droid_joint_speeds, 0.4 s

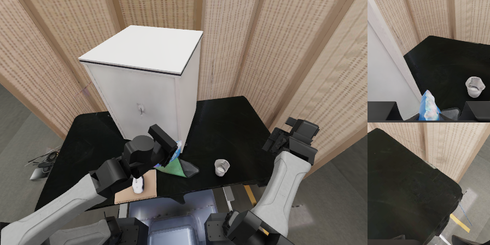R joints -42 71 78 -53 0 0, 228 -454 253, 52 -46 -72, -67 -75 0, 74. L joints -54 66 70 -27 -13 8, 245 -11 309, 71 -59 -37, -69 -70 -21, 26. Camera -66 -52 817, 66 -2 -75, -5 -100 -1

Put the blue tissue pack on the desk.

[0.00, 0.00, 0.00, 0.00, 0.00, 0.00, 0.00, -0.44, 0.79, 0.43, 0.28, 0.13, 0.86, 0.79]
